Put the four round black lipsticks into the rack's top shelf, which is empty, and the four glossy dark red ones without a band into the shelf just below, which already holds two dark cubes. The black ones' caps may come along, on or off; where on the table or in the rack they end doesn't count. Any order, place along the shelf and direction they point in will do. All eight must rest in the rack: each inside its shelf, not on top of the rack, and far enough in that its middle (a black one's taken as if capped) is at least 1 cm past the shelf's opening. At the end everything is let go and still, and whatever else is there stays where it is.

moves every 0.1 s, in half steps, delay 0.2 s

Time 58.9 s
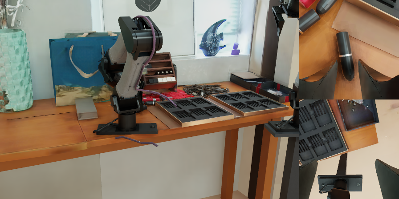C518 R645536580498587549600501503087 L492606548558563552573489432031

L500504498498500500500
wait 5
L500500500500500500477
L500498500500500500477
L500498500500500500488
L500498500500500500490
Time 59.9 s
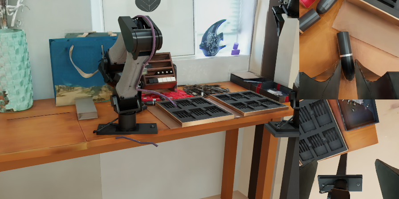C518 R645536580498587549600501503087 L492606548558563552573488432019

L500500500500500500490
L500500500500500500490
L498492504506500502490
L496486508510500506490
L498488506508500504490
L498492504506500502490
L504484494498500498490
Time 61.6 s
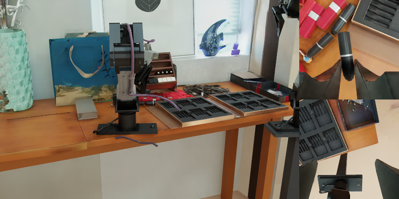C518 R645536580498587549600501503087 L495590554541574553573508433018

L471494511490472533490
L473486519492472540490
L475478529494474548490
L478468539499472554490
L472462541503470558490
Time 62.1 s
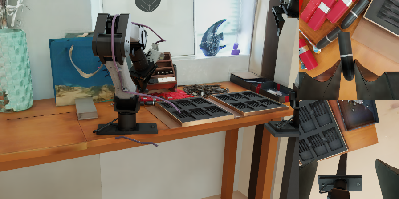C518 R645536580498587549600501503087 L495588557519585550576519438018

L470456545507470560490
L470450547511470560490
L475444553511472560490
L479436559513472559490
L483426569513474557490
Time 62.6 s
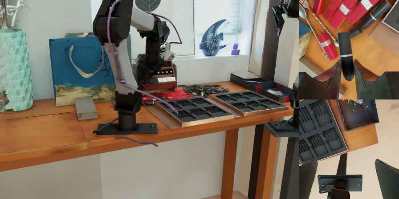C518 R645536580498587549600501503087 L496582565486588546570542442018

L488420575515476557490
L492410584517478557490
L496406590517482557490
L498404592517482555490
L502406590517484555490
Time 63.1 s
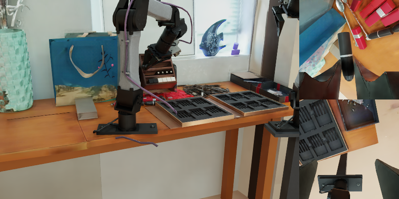C518 R645536580498587549600501503087 L497568580453578541557563447018

L498438578518488539490
L493468564519494525490
L486482545515496517490
L486486535511498515490
L484490533511496514490
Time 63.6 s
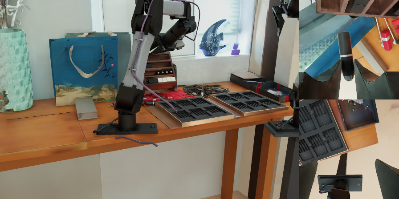C518 R645536580498587549600501503087 L499559594438566542547574452018

L485492527507498514490
L487496523506498510490
L491500518504498508490
L493504516502498506490
L495508516
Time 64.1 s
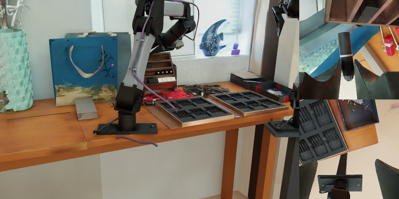C518 R645536580498587549600501503087 L499560598437565543547575454018

L495506512
L494502510
L492498508504498504490
L492498508504498506490
L490498506504498506490
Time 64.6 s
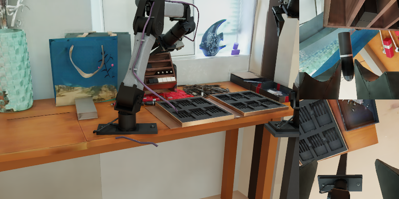C518 R645536580498587549600501503087 L499561599438566542547575453018

L490498506502498506490
L490498504502498506490
L490496504502498508490
L490496504504498508490
L490496504504498508490
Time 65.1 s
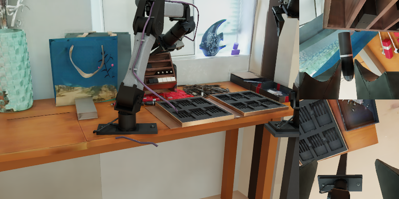C518 R645536580498587549600501503087 L499561599438566542548574453018

L490496504504498508490
L490496504502498508490
L490496504502498508490
L490496504502498508490
L490496504504498508490
L490496502504498508490
L490496502502498508490
L490496502502498508490
L490496502502498508490
L490496502502498508490
L490496502502498508490
L490496502502498508490
L490496502502498508490
L492498502502498506490
L494500500
hold
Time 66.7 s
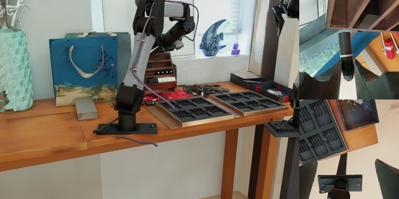C518 R645536580498587549600501503087 L499561600437565543547576454018

hold
hold
L496506504500498502508
L496508510
L497512514502498500500
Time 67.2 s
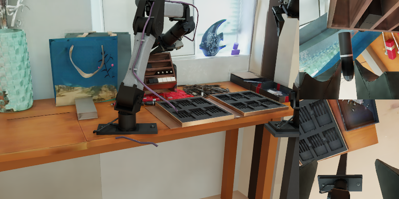C518 R645536580498587549600501503087 L498560600436564543546576455018

L499510518
L499506518
L499508516
L499508518
L501506520
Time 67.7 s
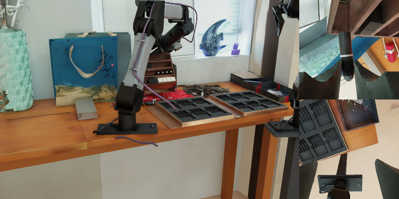C518 R645536580498587549600501503087 L497563602436564542547576456018

L501502516504502500500
L503502516
L501502514
L498504510
L499506512
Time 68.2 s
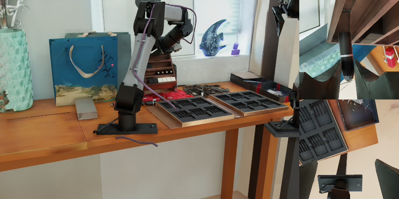C518 R645536580498587549600501503087 L497564605436563544547577457018

L499510514
L501508514
L501506514
L501504516
L503504516
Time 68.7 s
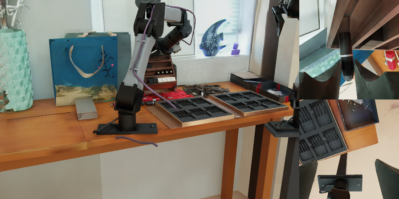C518 R645536580498587549600501503087 L497566607436563543546577456018

L501506516
L503506518
L503506516
L503506516
L503508518
